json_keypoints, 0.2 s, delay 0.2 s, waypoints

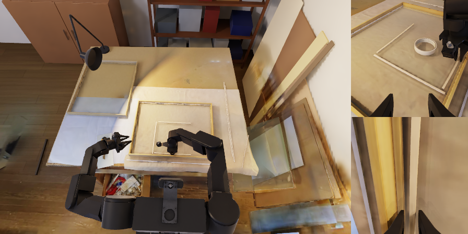R 432 9 24, -26 1 -97, 97 -3 -26, 14. L 448 282 186, 51 -79 -35, -84 -54 0, 33. Camera -96 -19 1330, 53 1 -85, 3 -100 1
{"right": {"points": [462.7, 8.3, 139.5, 415.4, 9.4, 28.0, 447.8, 8.5, 19.3]}, "left": {"points": [387.4, 377.1, 227.4, 425.9, 268.0, 186.1, 470.6, 296.7, 185.9]}}

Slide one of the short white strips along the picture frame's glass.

{"right": {"points": [464.0, -1.7, 160.8, 416.8, -1.5, 49.2, 449.7, -2.2, 40.5]}, "left": {"points": [387.4, 377.2, 227.3, 425.3, 267.6, 186.1, 471.2, 297.1, 185.9]}}
